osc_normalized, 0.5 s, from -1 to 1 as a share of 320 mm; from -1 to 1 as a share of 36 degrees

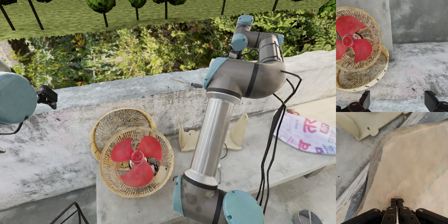R 783 -640 449, 24 -12 -96, 69 72 8, 5. L 374 307 600, 44 0 -90, -1 100 0, 88. Camera -121 -1 937, 74 -17 -65, -23 -97 0

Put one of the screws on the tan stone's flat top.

[0.000, 0.000, -0.006, -0.001, -0.001, 0.003, 0.99, 0.000, 0.000, 0.000, 0.000, 0.000, 0.000, -1.00]
